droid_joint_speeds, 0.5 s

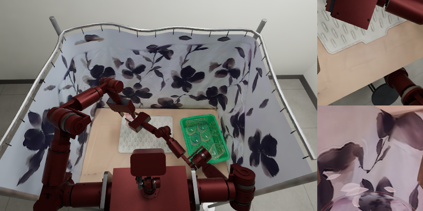R joints 139 -108 -125 -40 48 21 147, 557 146 139, 64 70 -32, -73 68 1, 69. L joints 142 -106 58 57 -1 68 -9, 443 132 353, -11 -28 -95, -36 -88 30, 74. Camera -106 -15 1338, 53 -3 -85, -4 -100 2

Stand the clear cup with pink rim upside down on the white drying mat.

[0.01, 0.00, -0.07, 0.07, 0.11, -0.07, -0.05, 0.26, 0.00, 0.00, 0.00, 0.00, 0.00, 0.00, 0.00, 0.00]
